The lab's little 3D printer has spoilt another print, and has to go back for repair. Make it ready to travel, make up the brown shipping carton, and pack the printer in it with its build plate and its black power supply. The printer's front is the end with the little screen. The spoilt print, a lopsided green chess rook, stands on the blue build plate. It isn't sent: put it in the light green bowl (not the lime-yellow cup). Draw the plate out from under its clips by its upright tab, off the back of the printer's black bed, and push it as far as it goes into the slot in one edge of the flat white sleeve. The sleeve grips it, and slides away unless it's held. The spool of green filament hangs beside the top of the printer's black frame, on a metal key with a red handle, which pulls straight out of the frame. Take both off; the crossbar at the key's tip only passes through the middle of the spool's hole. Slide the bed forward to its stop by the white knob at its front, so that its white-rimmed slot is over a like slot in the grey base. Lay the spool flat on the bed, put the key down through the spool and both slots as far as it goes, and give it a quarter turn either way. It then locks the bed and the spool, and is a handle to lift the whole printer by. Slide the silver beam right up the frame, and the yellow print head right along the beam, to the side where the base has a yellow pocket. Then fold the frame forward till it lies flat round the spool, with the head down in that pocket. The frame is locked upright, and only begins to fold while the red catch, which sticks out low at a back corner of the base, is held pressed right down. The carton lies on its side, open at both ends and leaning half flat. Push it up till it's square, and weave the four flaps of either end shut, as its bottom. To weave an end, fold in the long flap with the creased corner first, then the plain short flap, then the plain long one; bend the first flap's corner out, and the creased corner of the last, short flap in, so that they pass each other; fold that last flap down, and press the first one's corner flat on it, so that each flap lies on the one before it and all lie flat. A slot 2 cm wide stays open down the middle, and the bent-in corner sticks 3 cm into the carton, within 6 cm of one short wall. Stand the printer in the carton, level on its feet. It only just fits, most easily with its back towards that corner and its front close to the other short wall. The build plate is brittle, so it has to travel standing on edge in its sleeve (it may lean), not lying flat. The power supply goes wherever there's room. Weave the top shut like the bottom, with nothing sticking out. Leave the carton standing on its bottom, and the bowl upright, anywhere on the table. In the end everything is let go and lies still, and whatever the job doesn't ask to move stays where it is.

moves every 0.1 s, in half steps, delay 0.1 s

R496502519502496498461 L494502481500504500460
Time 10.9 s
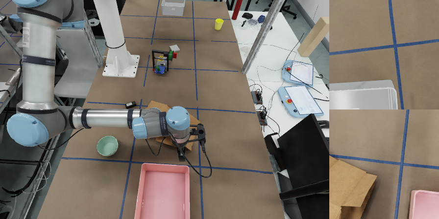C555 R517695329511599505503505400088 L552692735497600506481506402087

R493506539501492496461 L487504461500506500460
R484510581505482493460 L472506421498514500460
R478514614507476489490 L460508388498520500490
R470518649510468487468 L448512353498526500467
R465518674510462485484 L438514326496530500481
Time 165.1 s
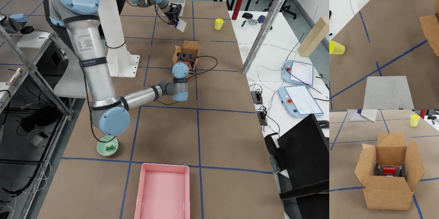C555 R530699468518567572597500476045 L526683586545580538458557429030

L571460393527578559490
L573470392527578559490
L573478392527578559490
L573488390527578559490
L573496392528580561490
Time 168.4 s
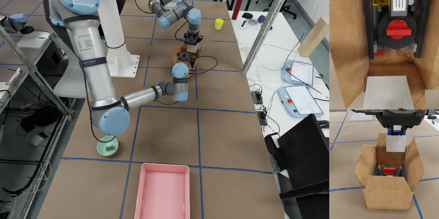C555 R530699468518567572597500476045 L553704545512589545404499527030

L499618512494500501490
L500614514490500503490
L500596514488500503490
L498582514487500506490
L498564514485500506490
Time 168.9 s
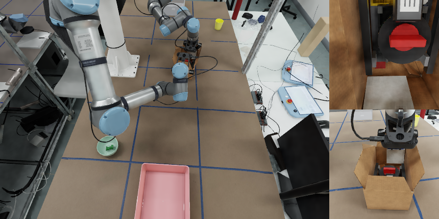C555 R530699468518567572597500476045 L554718547512590541404500527030

L497552512485500506490
L497536512488500503490
L501522508492500503490
L501512506496500500514
L501508506498500500514
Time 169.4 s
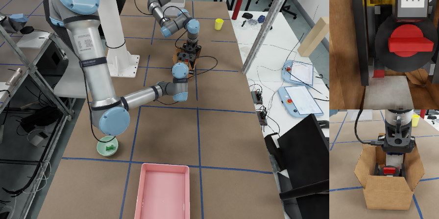C555 R530699468518567572597500476045 L553726548509593535404499527030

L499506504500500500514
L499504504500500500514
L499504504500500500513
hold
hold
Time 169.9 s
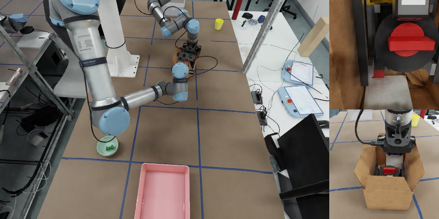C555 R530699468518567572597500476045 L553726548509593534404500527043

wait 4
L497480490
L496460484
L496428480
L495400478
L500362484
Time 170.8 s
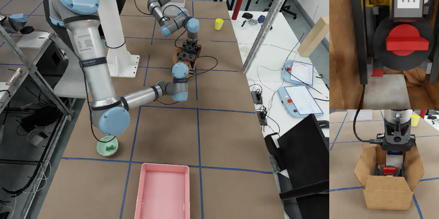C555 R530699468518567572597500476045 L553723548509593535404499527043

L501336490
L501332494500500500460
L502338498500500500460
L497374510494500503460
L491406523490500503490
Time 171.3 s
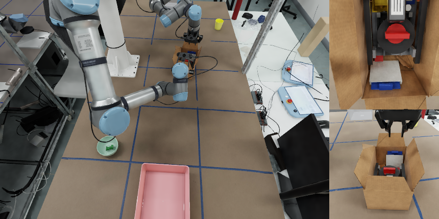C555 R530699468518567572597500476045 L552699546509593535404499527034

L483448557482500504466
L474482588477500507480
L468516615473500507495
L462536632469500508500
L461552628469500508500
